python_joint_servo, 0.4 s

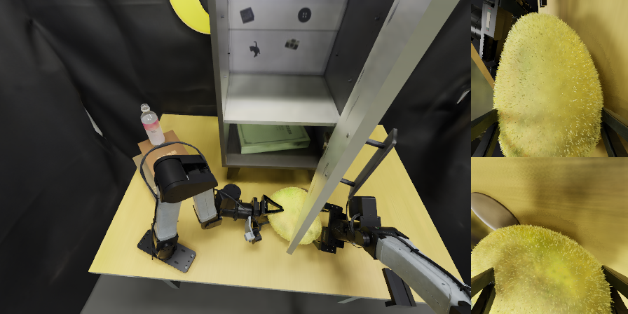R joints 23 81 40 -20 -23 104, 265 -125 70, 27 55 -80, -90 -15 -40, 97. L joints -38 109 17 78 29 98, 241 15 71, 36 -91 -21, -6 20 -98, 98. Camera -111 1 781, 58 26 -77, 41 -91 0
right.servo_j([0.405, 1.407, 0.701, -0.343, -0.408, 1.812])
right.gripper.move(0.097)
left.servo_j([-0.669, 1.902, 0.298, 1.357, 0.506, 1.715])
left.gripper.move(0.098)

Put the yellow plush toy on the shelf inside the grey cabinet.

right.servo_j([0.404, 1.409, 0.704, -0.338, -0.416, 1.807])
right.gripper.move(0.098)
left.servo_j([-0.702, 1.844, 0.354, 1.243, 0.462, 1.680])
